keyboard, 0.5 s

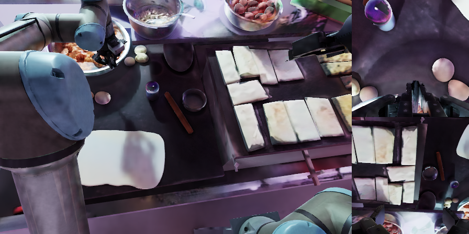R 316 343 338, -8 89 45, -98 0 -18, 88. L -201 727 597, 1 100 -1, -69 0 -72, 13. Camera 1056, 7 89 45, 100 -8 0

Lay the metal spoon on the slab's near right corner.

L> d5 r21 s4 i9 j10 x13
